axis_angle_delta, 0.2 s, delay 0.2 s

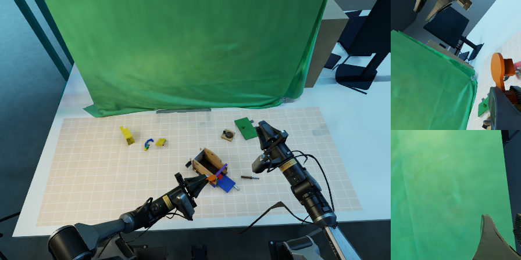R 318 -173 392, 90 43 9, -5 -10 99, 26. L 207 13 246, 52 -85 6, -46 -34 -82, 11. Camera -112 33 1027, 56 0 -83, -2 -100 -2

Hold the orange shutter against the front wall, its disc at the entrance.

right position: -1.8 2.1 -1.1; rotation: -0.83 -0.48 0.28 20.4; gripper: 2.6
left position: -0.1 0.1 -0.3; rotation: 0.78 0.53 0.32 0.7; gripper: 0.0
